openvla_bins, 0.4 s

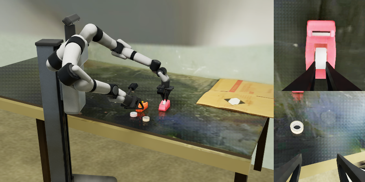R 11 93 1768, 63 42 66, 72 0 -69, 53. L 188 57 2097, 1 94 34, -91 -13 38, 16. Camera 830, 0 -94 -34

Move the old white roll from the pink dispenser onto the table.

146 121 150 158 154 113 154 126 100 112 129 123 127 0
